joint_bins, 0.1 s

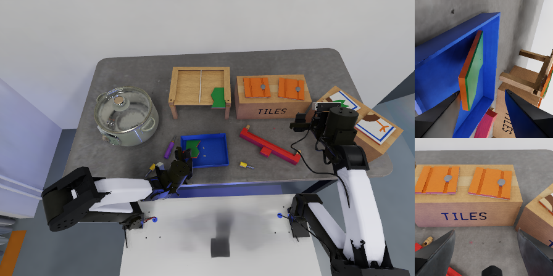R joints -3 42 49 -36 -1 0, 277 -316 260, 85 -4 -53, -5 -100 0, 61. L joints -60 72 13 27 -33 -120, 232 97 71, 80 -32 -50, 53 1 85, 44. Camera -117 22 862, 47 0 -88, -3 -100 -2

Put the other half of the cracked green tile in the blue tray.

128 128 128 128 128 128 179 119 114 129 113 120 123 127
